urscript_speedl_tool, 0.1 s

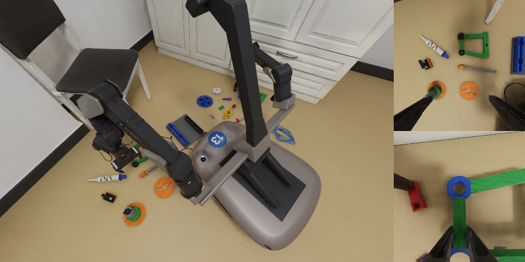R 394 1012 1016, 7 99 7, 81 -2 -58, 18. L -314 770 292, 0 100 1, 70 -1 71, 96. Camera 1061, 0 85 53, 100 0 0

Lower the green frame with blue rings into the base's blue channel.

speedl(in_tool([-0.072, -0.073, -0.054, 0.11, -0.08, -0.12]), a=5) # right
rq_move(255) # right
speedl(in_tool([0.056, 0.050, 0.036, -0.21, 0.09, -0.29]), a=5) # left
rq_move(0) # left
